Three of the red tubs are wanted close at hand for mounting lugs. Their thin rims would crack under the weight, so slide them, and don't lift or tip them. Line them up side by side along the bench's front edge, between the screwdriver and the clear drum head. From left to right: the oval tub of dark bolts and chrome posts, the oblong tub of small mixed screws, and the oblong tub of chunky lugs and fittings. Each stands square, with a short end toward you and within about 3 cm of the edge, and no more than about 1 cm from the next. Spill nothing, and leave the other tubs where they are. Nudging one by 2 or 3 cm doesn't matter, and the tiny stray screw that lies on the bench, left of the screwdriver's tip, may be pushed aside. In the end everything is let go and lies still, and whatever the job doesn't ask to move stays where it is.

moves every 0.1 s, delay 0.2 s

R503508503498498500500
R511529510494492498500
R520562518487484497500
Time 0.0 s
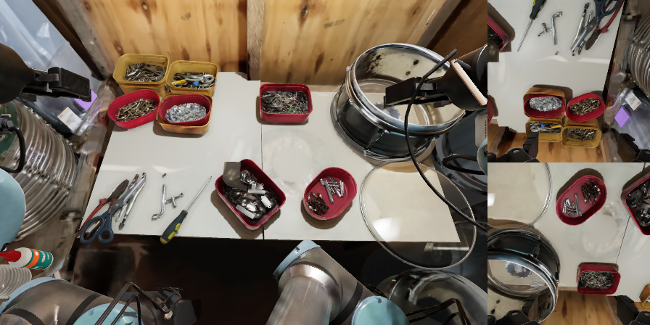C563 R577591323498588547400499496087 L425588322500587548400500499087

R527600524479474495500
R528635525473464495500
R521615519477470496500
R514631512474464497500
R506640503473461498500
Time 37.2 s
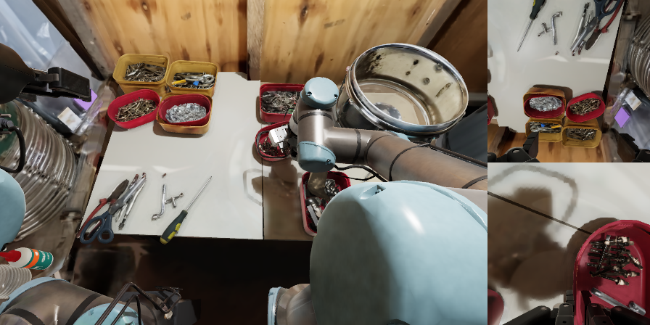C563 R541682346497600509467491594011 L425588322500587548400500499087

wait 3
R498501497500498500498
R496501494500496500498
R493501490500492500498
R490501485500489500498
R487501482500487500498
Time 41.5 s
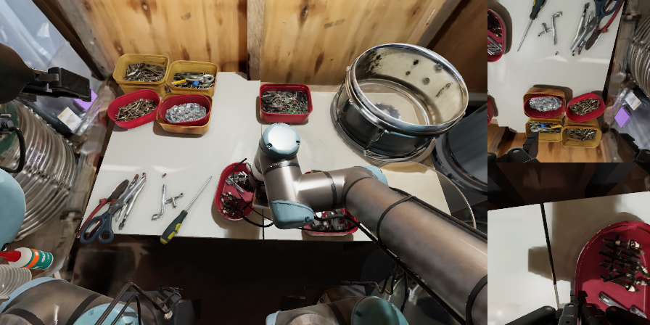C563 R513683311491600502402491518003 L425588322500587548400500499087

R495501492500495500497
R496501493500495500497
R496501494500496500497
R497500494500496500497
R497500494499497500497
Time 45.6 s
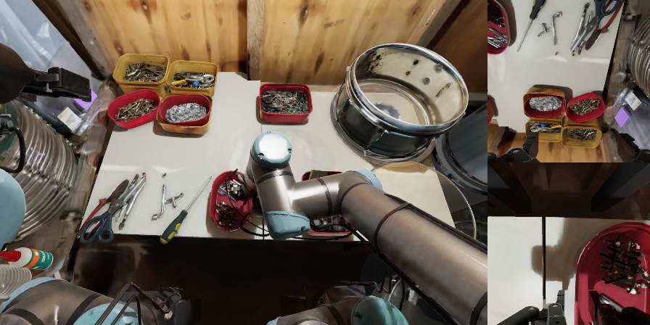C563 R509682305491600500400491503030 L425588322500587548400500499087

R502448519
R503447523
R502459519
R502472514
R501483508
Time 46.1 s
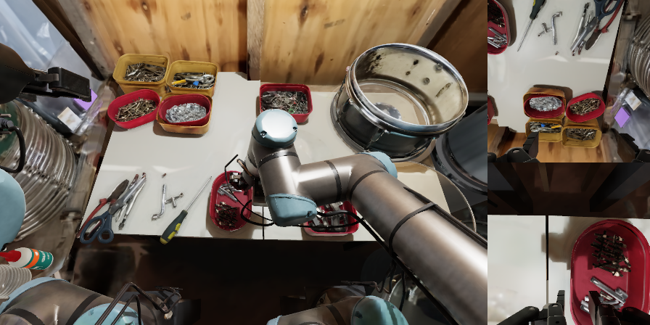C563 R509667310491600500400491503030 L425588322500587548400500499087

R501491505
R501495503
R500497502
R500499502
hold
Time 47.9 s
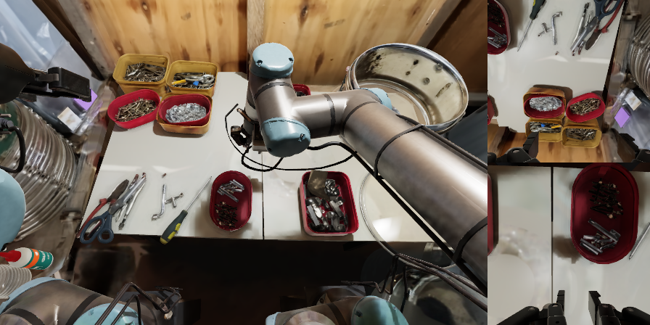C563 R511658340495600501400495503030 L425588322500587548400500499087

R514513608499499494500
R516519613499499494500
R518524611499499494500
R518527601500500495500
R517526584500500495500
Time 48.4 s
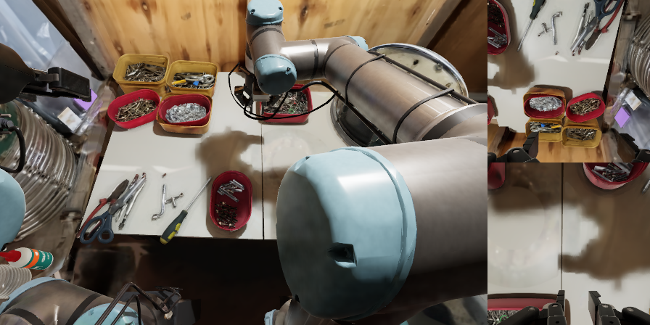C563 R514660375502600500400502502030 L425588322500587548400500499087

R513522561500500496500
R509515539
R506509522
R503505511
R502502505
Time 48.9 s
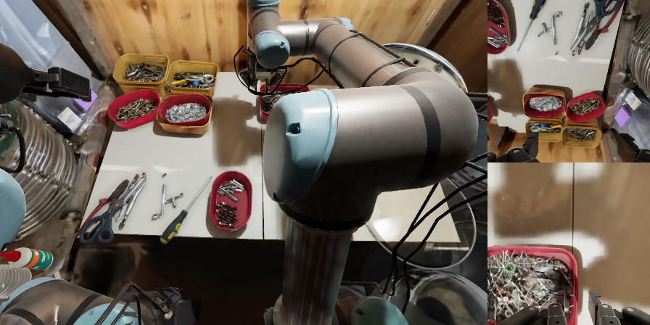C563 R519667398506600500400506502030 L425588322500587548400500499087

R501501502
hold
hold
hold
hold
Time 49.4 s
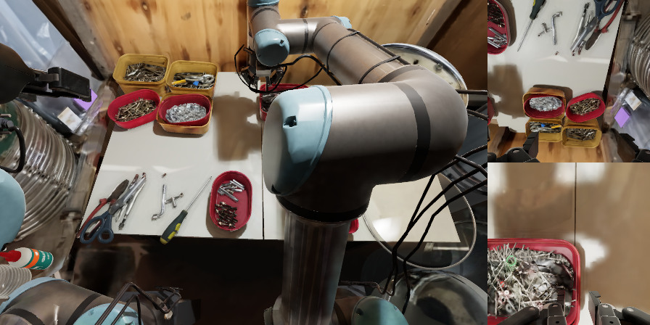C563 R520668400507600500400507502030 L425588322500587548400500499087

R499505499
R499509498499499501500
R499510498
R499513498
R499514498
R499514499
R499514499
R499513499
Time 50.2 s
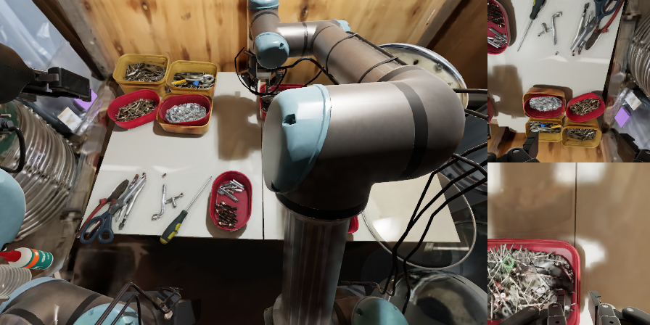C563 R520671400507600499400507501030 L425588322500587548400500499087

R499513499
R499511499
R499511499
R499510499
R499510499
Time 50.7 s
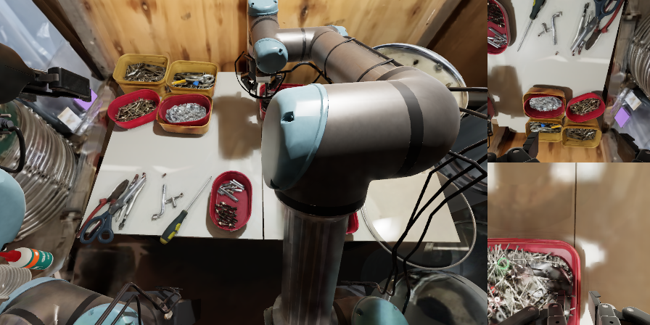C563 R519674400506600499400506501030 L425588322500587548400500499087

R499509499
R499509499
R499508499
R499507499
R499506499500500500492
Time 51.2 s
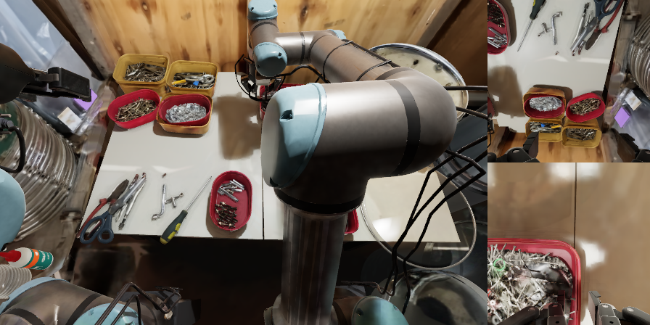C563 R520677400506600499400506501030 L425588322500587548400500499087

R500506499500500500492
R500505499500500500492
R500505499
R500505499
R500505499
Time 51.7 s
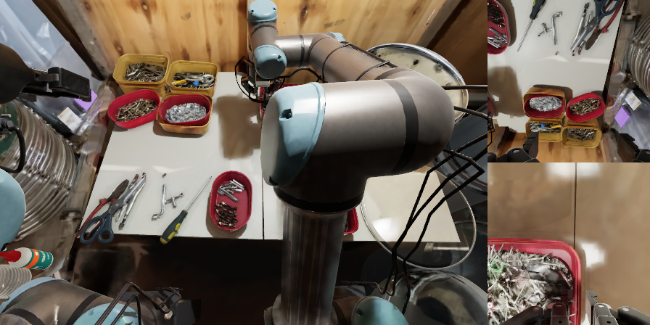C563 R520678400506600499400506501022 L425588322500587548400500499087

R500505500500500500490
R500505500500500500490
R500506500500500500490
R500506499
R500505499
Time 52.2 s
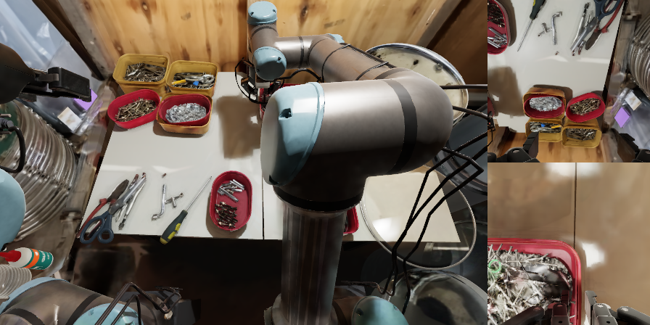C563 R520679400506600500400506501017 L425588322500587548400500499087

R500504499500500500488
R500503499500500500488
R500503499500500500488
R500502499
hold
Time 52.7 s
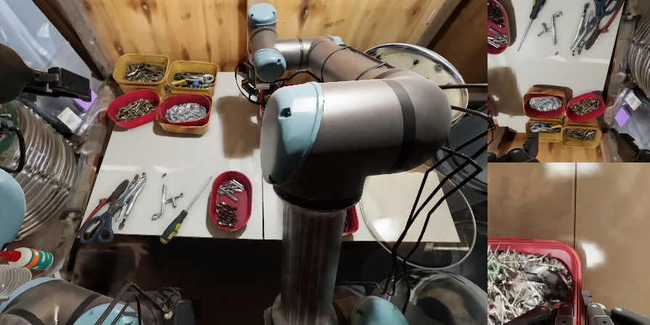C563 R520680400506600500400506501008 L425588322500587548400500499087

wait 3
R499500499500503500497
R499500499500506500497
R498500498500511500497
R498500498500515500497
R497500497499518500497
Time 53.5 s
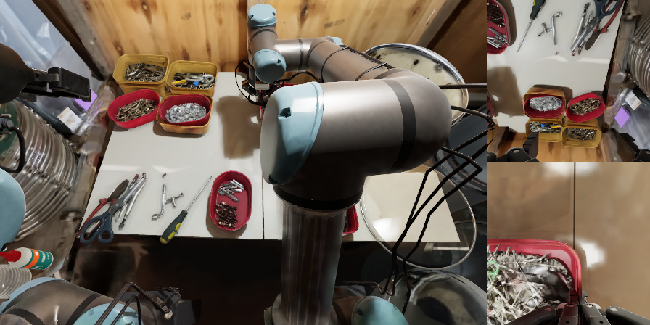C563 R520681400506600500400506503003 L425588322500587548400500499087

R496500496499520500497
R496500495499521500497
R496500495500522501497
R496500495500522501497
R497500495500522501497
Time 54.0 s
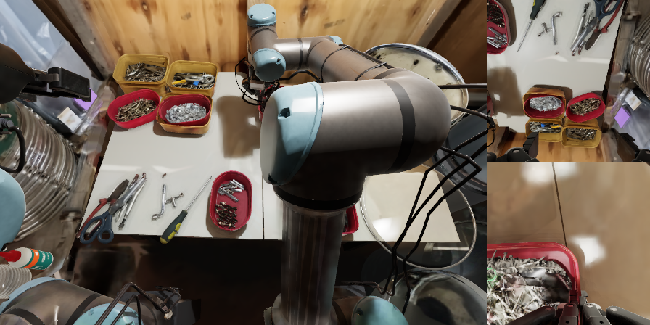C563 R519681399507600498402507521004 L425588322500587548400500499087

R498500494500523500497
R499500494499523500497
R500500493499523500497
R500500493499522500497
R501500492500522500497
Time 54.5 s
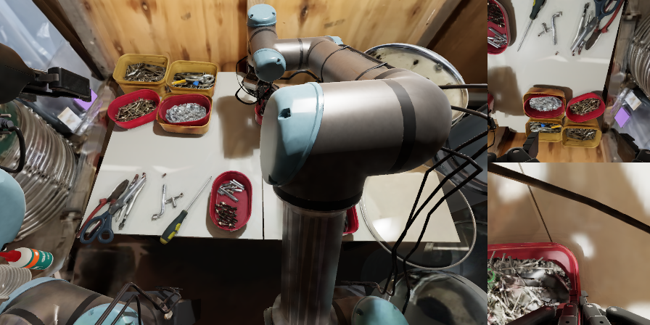C563 R519681398506600497410506543004 L425588322500587548400500499087

R502500492500522500497
R503500492500523501497
R504499492500523501497
R505499491500523501497
R505499490500523500497
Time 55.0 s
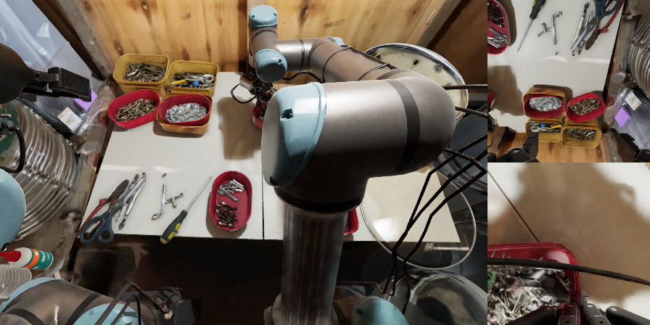C563 R519681396505600496422506563004 L425588322500587548400500499087

R506499489500522500497
R506499489499522500497
R507499488499522500497
R507499488500522500497
R508499487500523500497
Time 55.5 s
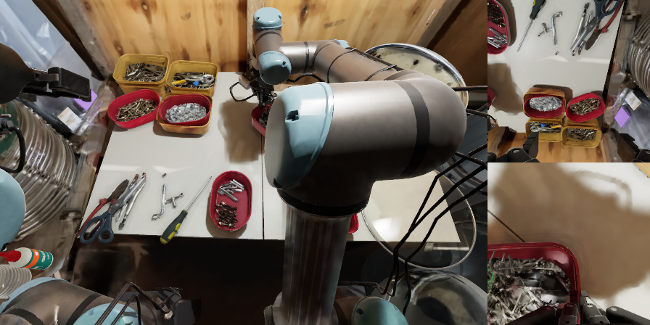C563 R521681393504600495439506579004 L425588322500587548400500499087

R508499486500523501497
R508499485500523501497
R509499484500523501497
R509499482500522500497
R510499481500522500497
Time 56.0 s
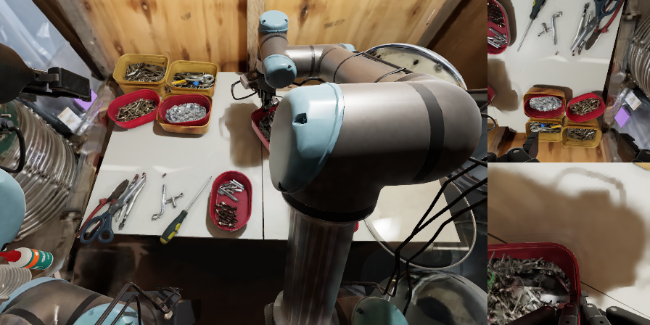C563 R524681389502600494460506591004 L425588322500587548400500499087

R510499479500522500497
R510499479500521500497
R509498478500520500497
R508498477500519500497
R508498477500517500497
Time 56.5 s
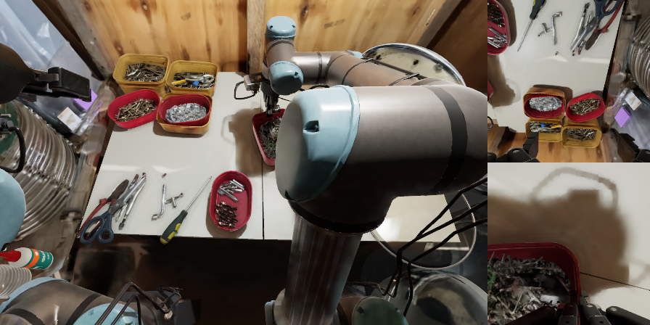C563 R527681384501600494482506598003 L425588322500587548400500499087

R507498477500516501497
R506498477500514501497
R505498477500513501497
R504498476500511500497
R504499476500509500497
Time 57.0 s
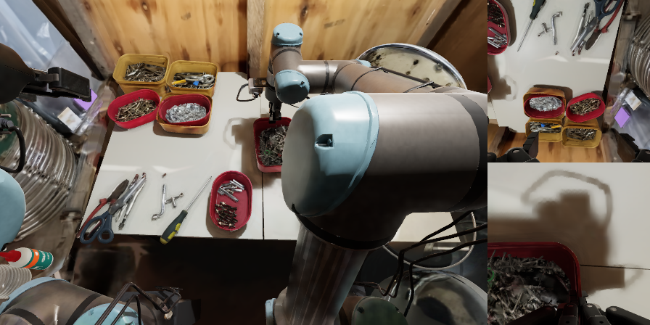C563 R529681377500600494499506600003 L425588322500587548400500499087

R503499476500507500497
R502498476500505500497
R501498476500503500497
R500498476
R500498476
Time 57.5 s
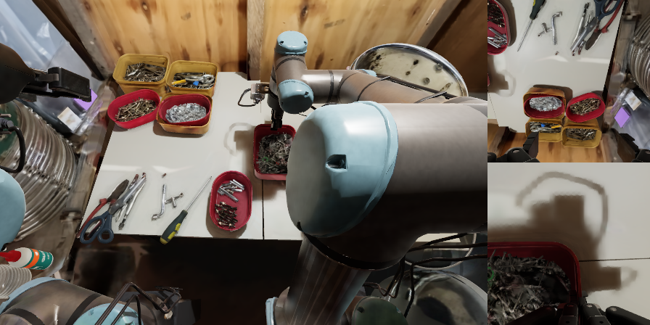C563 R530681370499600493508507599003 L425588322500587548400500499087

R499498476
R499498476
R499498476
R499498476
R499498476
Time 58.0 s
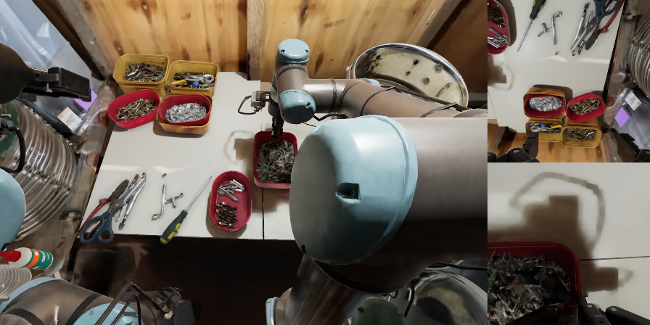C563 R530681362499600493509507599003 L425588322500587548400500499087

R499498476
R499498475
R499498475
R498498476
R498498476
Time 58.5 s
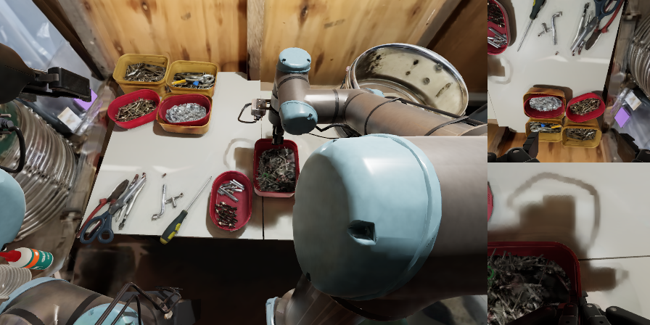C563 R530681355499600493509507599003 L425588322500587548400500499087

R498498476
R499499476
R499499476
R499498476
R499498476
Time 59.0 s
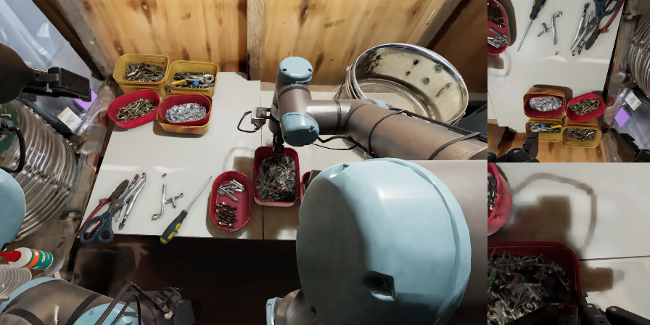C563 R530681348499600493509507599003 L425588322500587548400500499087

R498498481
R498498482
R498498483
R499499485
R499499485
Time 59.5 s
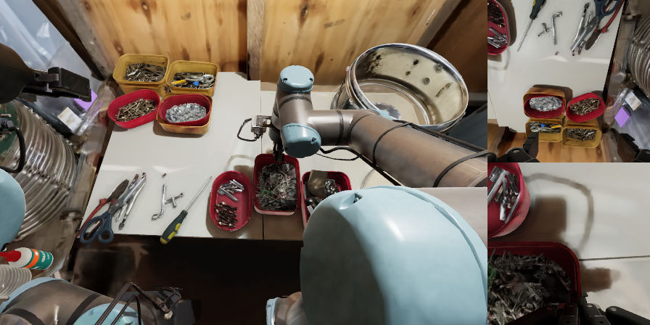C563 R530681341499600493509507599003 L425588322500587548400500499087

R499499486
R499498486
R499498488
R499498489
R499498490
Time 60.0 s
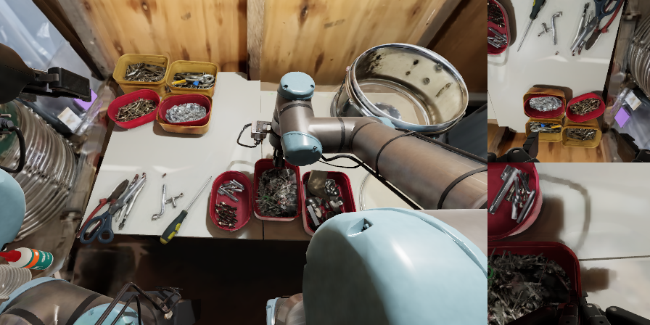C563 R530681337499600493509507599003 L425588322500587548400500499087

R499499490
R499499491
R499499491
R499499492
R499498492
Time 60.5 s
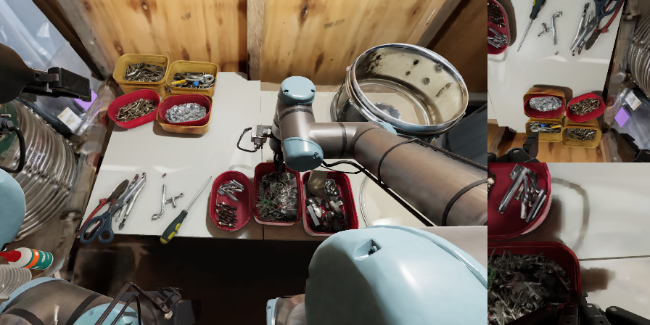C563 R530681333499600493509507599003 L425588322500587548400500499087

R499498493
R498498493
R498499494
R499499495
R499499495
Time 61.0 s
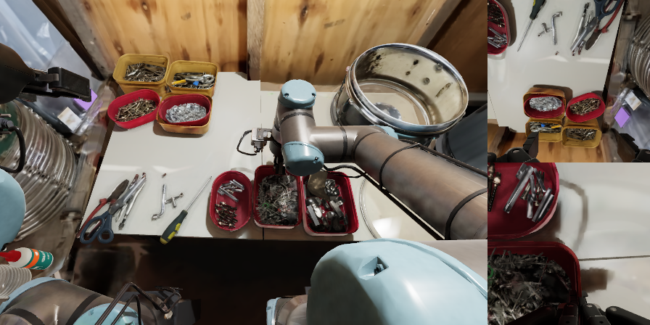C563 R530681331499600493509507599003 L425588322500587548400500499087

R499499496
R499499496
R499498496
R499498496
R499498496
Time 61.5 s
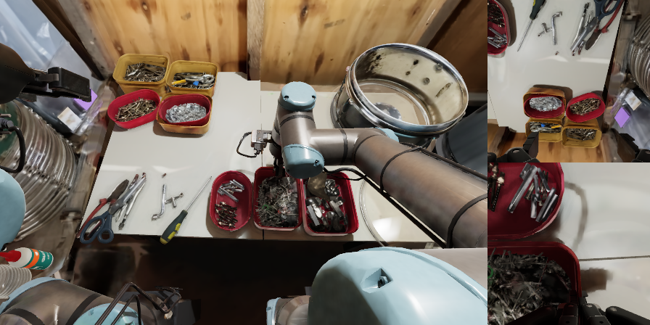C563 R530681330499600493509507599003 L425588322500587548400500499087

R499499496
R499499496
R499499496
R499499496
R499499497
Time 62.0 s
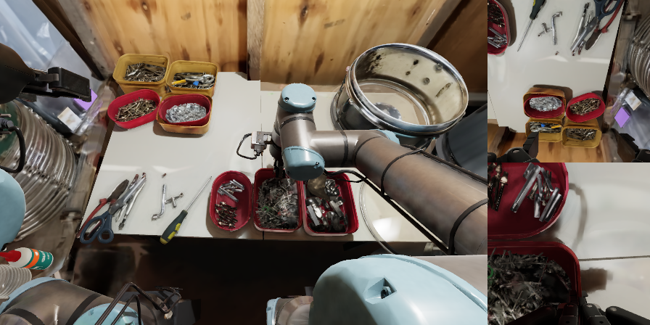C563 R530681329499600493509507599003 L425588322500587548400500499087

R499498498
R499498499
R499498499
hold
hold
hold
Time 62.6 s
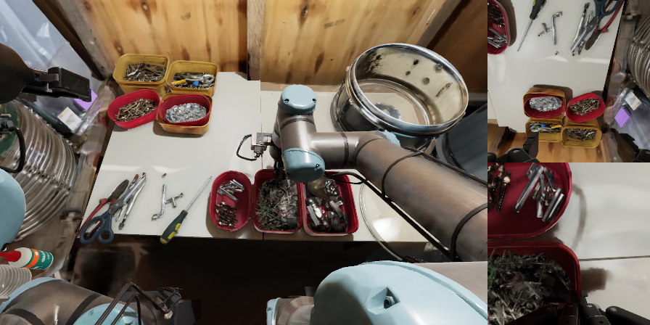C563 R530681328499600493509507599003 L425588322500587548400500499087

hold
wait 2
R500501501500500500527
R500501501500500500527
R500501501500500500527
R500501501500500500527
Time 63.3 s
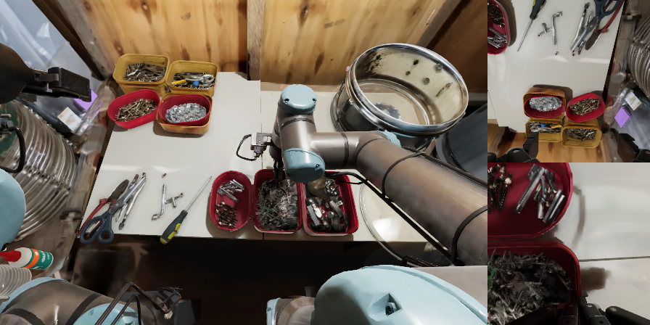C563 R529680328499600493509507599003 L425588322500587548400500499087

R500501500500500500513
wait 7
R500485499
R500470500
R500455500
R500445502
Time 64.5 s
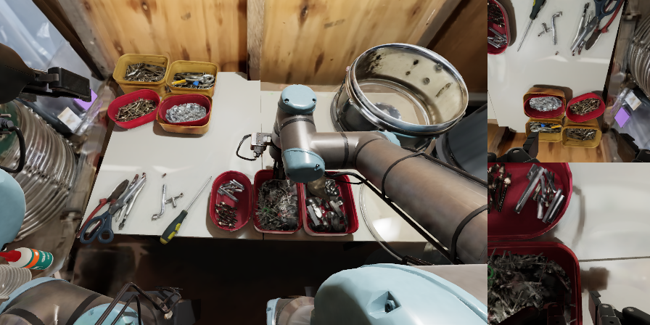C563 R529680328499600493509507599030 L425588322500587548400500499087

R500440501500500500540
R500438501500500500540
R500452501501500500540
R500466501501500500540
R500480501501500500540
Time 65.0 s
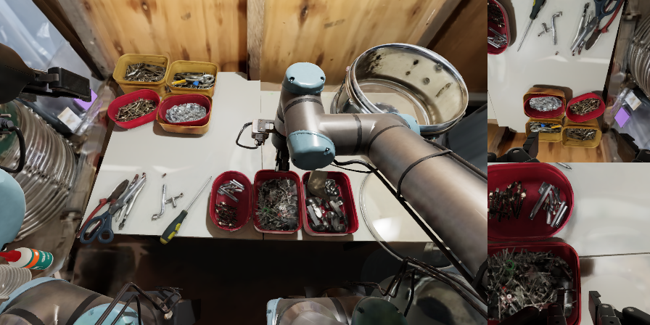C563 R529663328499600493509507599045 L425588322500587548400500499087

R500489501500500500526
R500494501500500500517
R500496501500500500517
R500498501500500500505
hold
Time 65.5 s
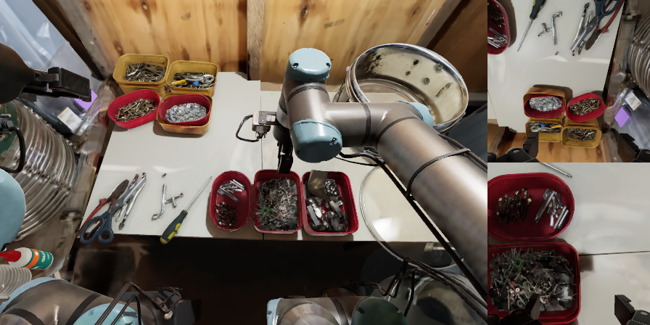C563 R529659328499600493509507599085 L425588322500587548400500499087

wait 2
R501500500
R502499501501499501500
R504496502501497501500
R507492503502494502500
R510488504503492502500
R514484506503489503500
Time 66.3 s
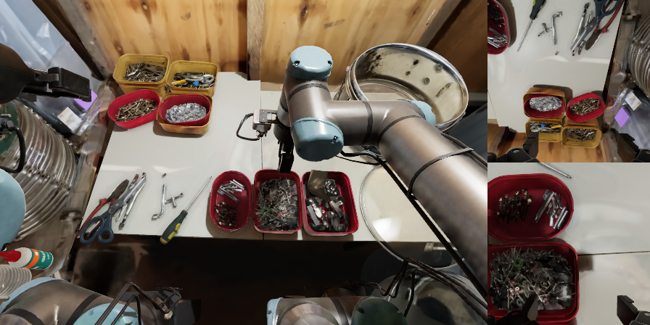C563 R530657328499600494508506599087 L425588322500587548400500499087

R517480507504486504500
R520476508505484504500
R522473509506482504500
R525470509507480504500
R527467509508478504500
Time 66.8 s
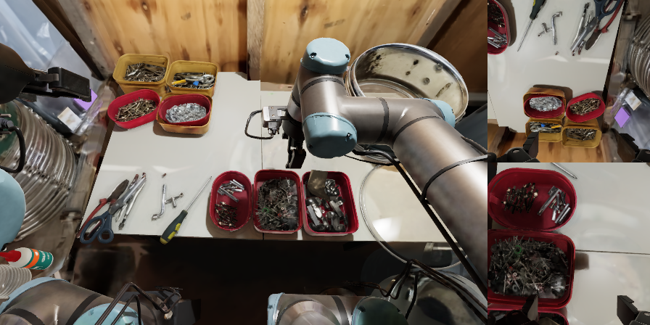C563 R534653330496600497496503600087 L425588322500587548400500499087

R529464508509476503500
R531462507510474503500
R533460506511473502500
R534458505512472501500
R535456503513471500500
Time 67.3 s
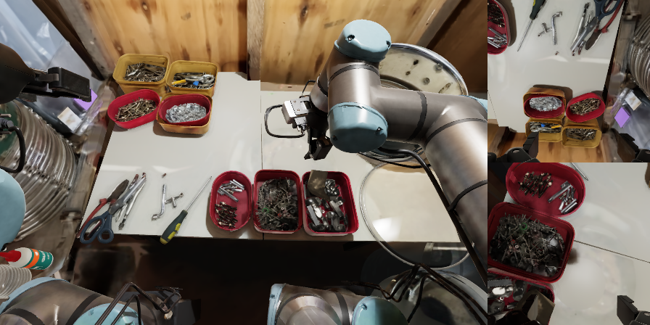C563 R543641333492600505470492595087 L425588322500587548400500499087

R536455502513470499500
R536455500514470498500
R536454498514469496500
R535454496515469495500
R534454494515469493500
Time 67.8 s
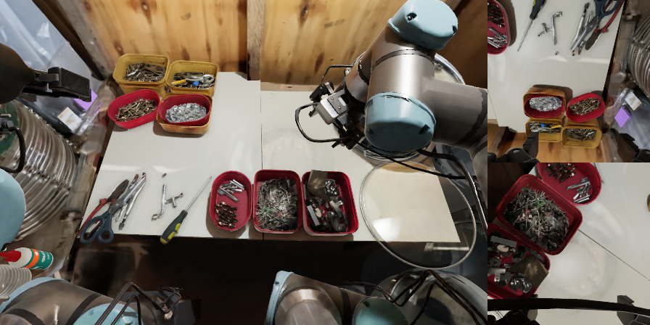C563 R552629333489598515445482581087 L425588322500587548400500499087

R533455493515470492500
R532456492514470491500
R530457490514471490500
R529458489514471489500
R527460488513472488500
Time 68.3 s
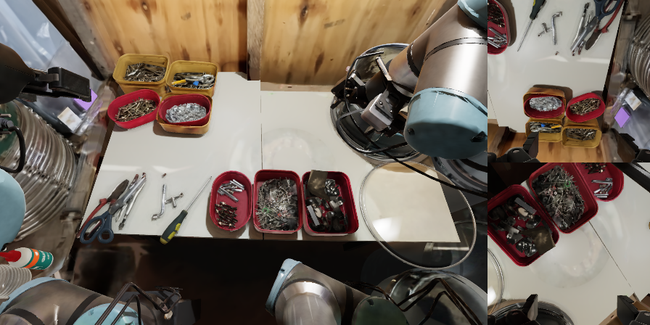C563 R563616332489596526421476556087 L425588322500587548400500499087

R525462488513473487500
R522464488512475487500
R520466487511477487500
R518468488510478487500
R516471488509480487500
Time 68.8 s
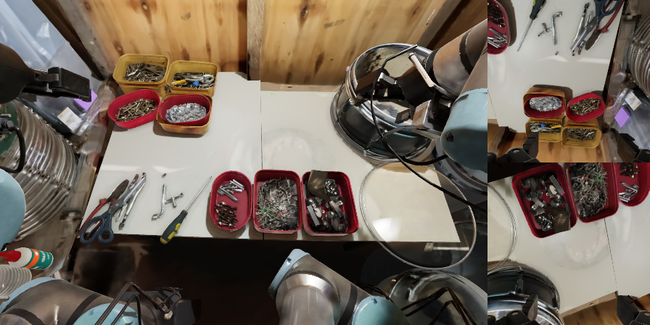C563 R571604328492593536406481528087 L425588322500587548400500499087

R514474489508482488500
R512477490507484489500
R510480491506486490500
R508484492504488491500
R506487494503491493500
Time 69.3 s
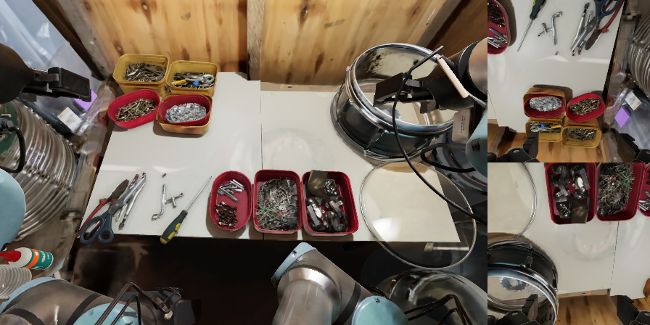C563 R575595325495590544401492506087 L425588322500587548400500499087

R504491495502494495500
R502494497502496497500
R501497498
R501498499
hold
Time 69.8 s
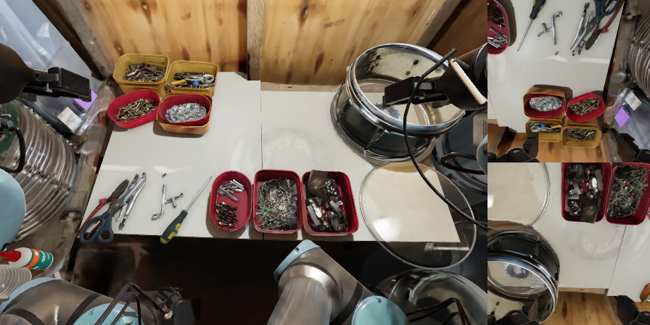C563 R577591323497589546400499497087 L425588322500587548400500499087

hold
hold
hold
hold
hold
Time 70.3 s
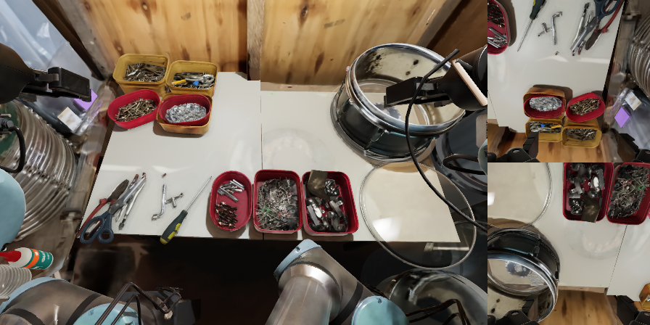C563 R577591323498588547400499496087 L425588322500587548400500499087

hold
hold
hold
hold
hold
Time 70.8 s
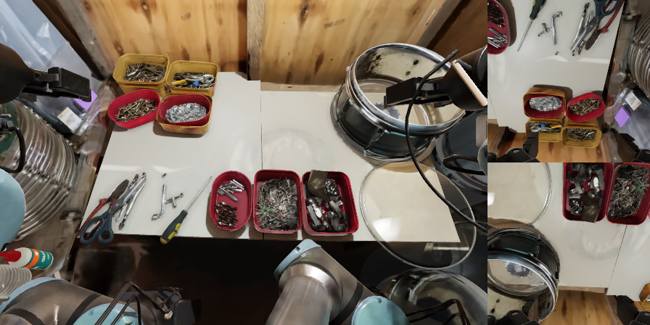C563 R577591323498588547400499496087 L425588322500587548400500499087

hold
hold
hold
hold
